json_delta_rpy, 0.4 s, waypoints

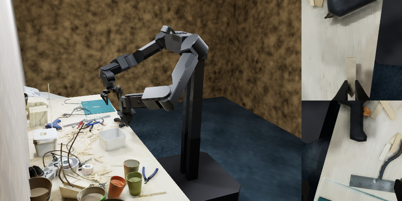R 533 -142 128, -10 21 -97, 93 38 -1, 98. L 500 96 55, -5 -15 -99, -99 -12 7, 8. Base. Camera 892 1644 795, -31 -89 -34, -94 33 0

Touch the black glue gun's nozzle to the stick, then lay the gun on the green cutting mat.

{"right": {"position": {"x": 0.7, "y": 36.1, "z": -14.3}, "rotation": {"roll": -4.7, "pitch": -3.0, "yaw": -1.5}}, "left": {"position": {"x": 7.4, "y": -7.4, "z": 49.3}, "rotation": {"roll": -14.6, "pitch": 2.7, "yaw": -0.7}, "grip": 0.04}, "base": {"forward": 0.0, "left": 0.0, "turn_left": -0.1}}
